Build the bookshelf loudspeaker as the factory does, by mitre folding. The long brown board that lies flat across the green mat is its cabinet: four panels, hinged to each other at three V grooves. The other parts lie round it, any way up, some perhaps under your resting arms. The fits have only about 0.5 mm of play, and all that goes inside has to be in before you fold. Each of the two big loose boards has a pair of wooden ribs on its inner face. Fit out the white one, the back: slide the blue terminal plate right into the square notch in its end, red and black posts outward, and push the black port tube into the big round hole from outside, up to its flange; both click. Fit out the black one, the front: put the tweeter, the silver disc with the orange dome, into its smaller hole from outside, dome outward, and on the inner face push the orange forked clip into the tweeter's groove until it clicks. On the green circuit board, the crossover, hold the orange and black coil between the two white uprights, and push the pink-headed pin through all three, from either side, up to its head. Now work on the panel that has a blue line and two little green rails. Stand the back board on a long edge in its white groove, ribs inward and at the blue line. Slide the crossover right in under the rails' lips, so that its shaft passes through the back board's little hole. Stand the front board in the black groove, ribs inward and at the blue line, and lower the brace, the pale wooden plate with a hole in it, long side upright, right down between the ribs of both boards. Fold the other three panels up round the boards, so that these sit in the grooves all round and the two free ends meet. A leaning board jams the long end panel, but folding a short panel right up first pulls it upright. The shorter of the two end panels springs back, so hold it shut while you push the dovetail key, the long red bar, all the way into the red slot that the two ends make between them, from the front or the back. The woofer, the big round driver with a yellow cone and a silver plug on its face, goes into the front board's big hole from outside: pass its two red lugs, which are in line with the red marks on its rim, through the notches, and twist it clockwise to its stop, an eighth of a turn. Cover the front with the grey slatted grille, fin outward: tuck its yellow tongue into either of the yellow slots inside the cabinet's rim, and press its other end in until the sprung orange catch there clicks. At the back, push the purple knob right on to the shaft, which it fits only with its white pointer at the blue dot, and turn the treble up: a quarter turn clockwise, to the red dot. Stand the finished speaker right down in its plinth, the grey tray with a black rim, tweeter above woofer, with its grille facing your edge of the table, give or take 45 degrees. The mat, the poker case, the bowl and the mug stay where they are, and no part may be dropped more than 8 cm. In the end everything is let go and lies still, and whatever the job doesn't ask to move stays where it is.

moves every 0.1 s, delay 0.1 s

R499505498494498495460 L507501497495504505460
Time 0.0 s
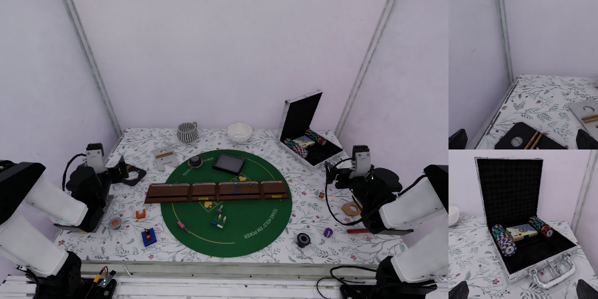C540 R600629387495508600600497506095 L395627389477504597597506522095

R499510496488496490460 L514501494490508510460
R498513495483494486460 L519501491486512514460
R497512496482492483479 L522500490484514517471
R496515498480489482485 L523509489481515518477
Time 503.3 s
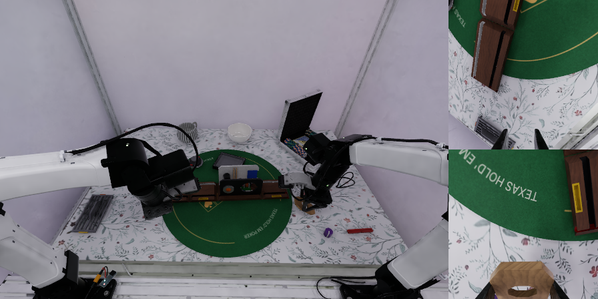C540 R561646353474597501518503598048 L456626339492591540535540415023

R451481496489515514490 L515497497508515513500
R455481498490513513490 L513496498508514512500
R452481497488513512490 L515496498508515512500
R450480496487513512490 L515496498509515512500
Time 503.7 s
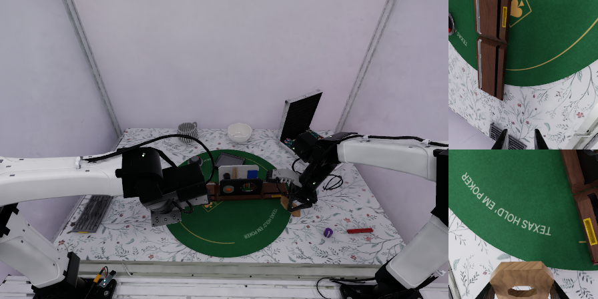C540 R549645351464593494529518594048 L462627336491588546516547413023

R454481496488511511490 L514495499509514511500
R452480494486511511490 L516496498509515512500
R451479494484512511490 L518496498510516512500
R456480497486511510490 L516495500510514510500
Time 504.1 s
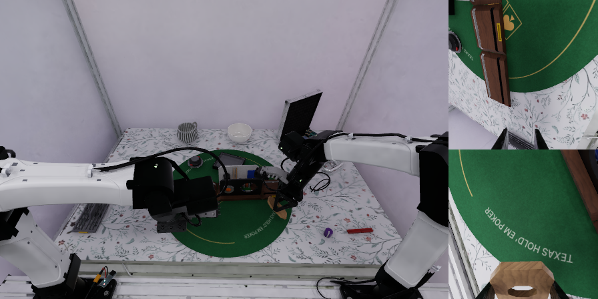C540 R537643350456589485536532587048 L468627334491585552500552415023

R453479494484510509490 L518495499510515511500
R452479493483510508490 L520494499511516511500
R456479495485509508490 L519494500510514510500
R454479492483508507490 L520495499511515510500
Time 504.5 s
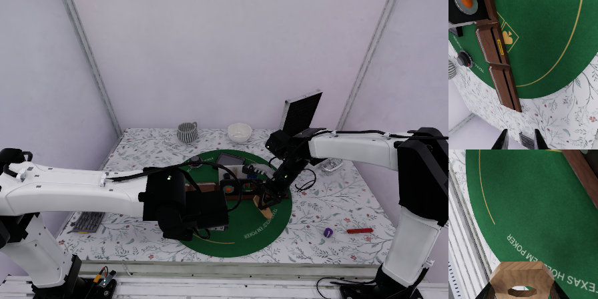C540 R526642349451584477541545579048 L473627331492581557485556419023

R454478490481509506490 L522495498512516511500
R459478493484507506490 L520494500511514509500
R456478490482507505490 L523494498512515509500
R455478489479507504490 L525495498513517509500
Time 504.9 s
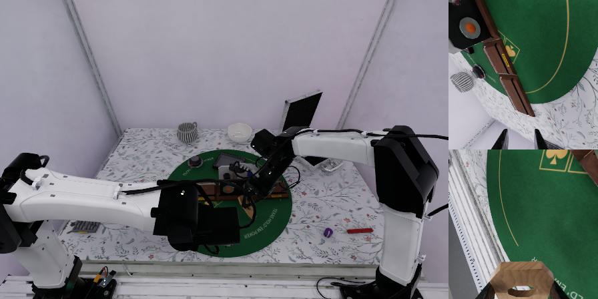C540 R514640347446577467545560567048 L480628328494577564466559427023

R461478491483506504490 L521493500512514507500
R463479490483505503490 L525494498513516508500
R467479488482505502490 L528494497514517509500
R472479492487503503490 L534493495516520510500
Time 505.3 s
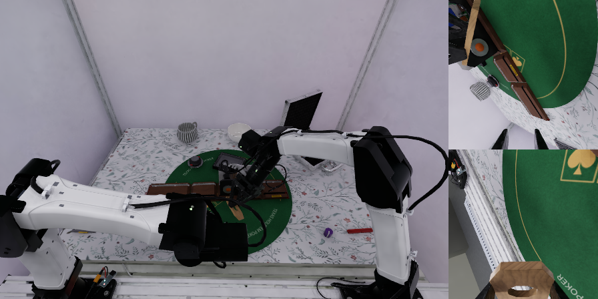C540 R505638346443572459548569555048 L485628326498572569453561436023

R480482492491502503490 L536495494517521511500
R490484492495501503490 L536495494517521511500
R493483494497500503490 L537494496518521510500
R493484495499500503490 L534498507517518508500
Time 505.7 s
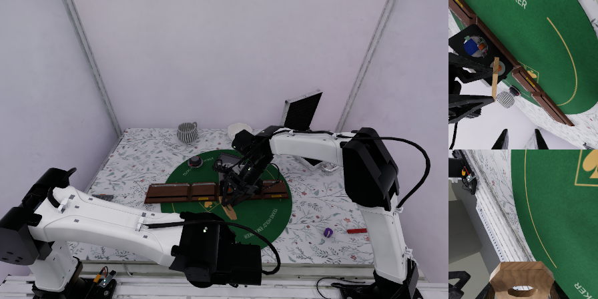C540 R500638345442568455549573547048 L495630322507564577434561456023

R493484495499499503490 L529501515515514506500
R494485496500499503490 L521501517512509504500
R495487497500499503490 L512505521510504504500
R498493498 L506507523508501504500
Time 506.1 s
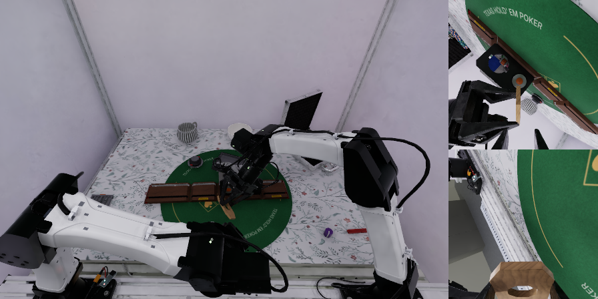C540 R499635344441567454548574546048 L502630323516558579428562469023

R500496500 L502508523507500503500
R500496501 L500507519506499503500
R500497501 L500506516505499502500
R500497501 L501504515505499501500
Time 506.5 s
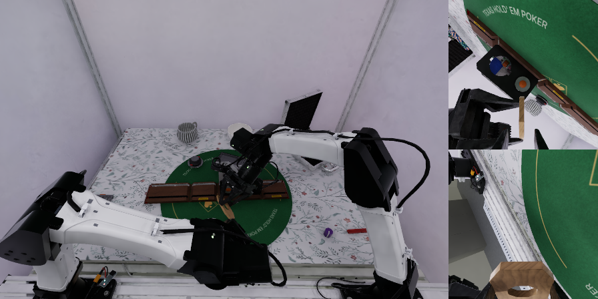C540 R499634344441566453547575546048 L504632327516557580426561472023

R500498501 L500506516505499502500
R500498501 L498507518505498502500
R500498501 L498507518505498502500
R500498501 L498506515504498502500
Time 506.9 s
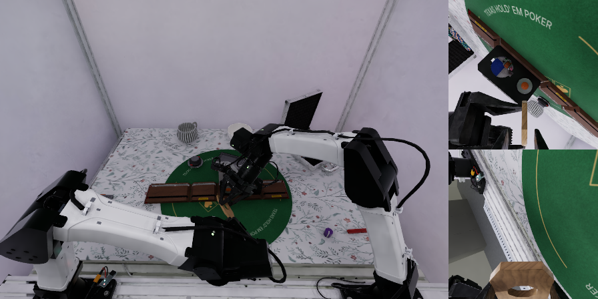C540 R499634344441566453547575546048 L505633329517557581427562472023

R500498500 L498505512504499502500
R500498500 L498504509504499502500
R500498500 L497504508504499502500
L497503508504498502500
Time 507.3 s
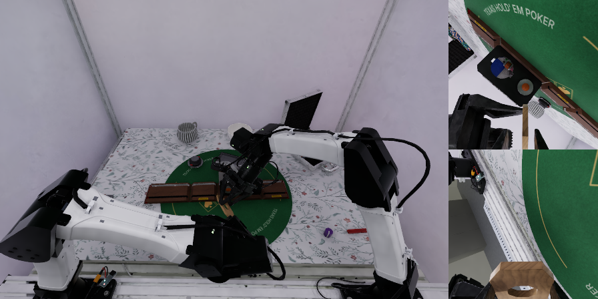C540 R499634344441566453547575546048 L505634330518556581427562473023

L496502508504498502500
L496502508504498502500
L497501507503498502500
L498500504
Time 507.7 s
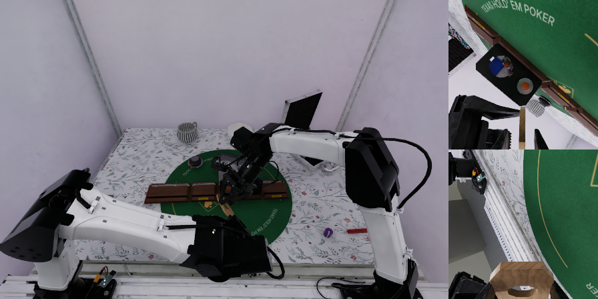C540 R499634344441566454547575546048 L504635332516554582426562473023

hold
hold
L501498499
L501498499
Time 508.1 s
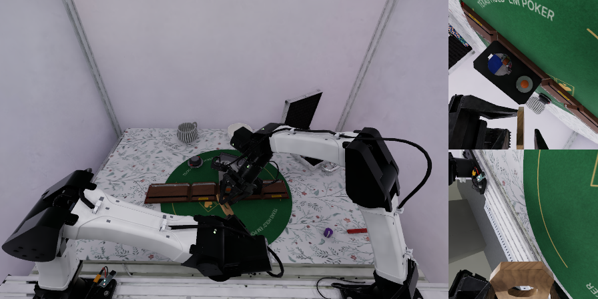C540 R499634344441566454547575546048 L504635332515553583426561474023

L501498499
L501498499
L501498499
L501498499
L501498499
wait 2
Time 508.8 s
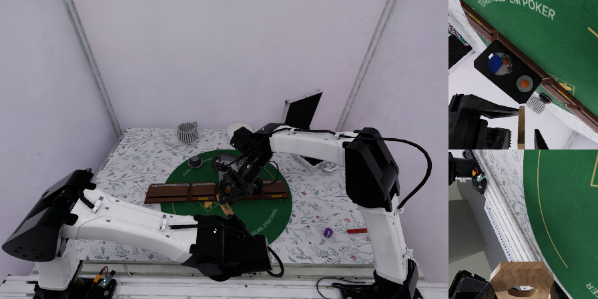C540 R499634344441566454547575546048 L504635332515553583426561474023

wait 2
L501503503
L501505507499500499500
L502505508
L502507510
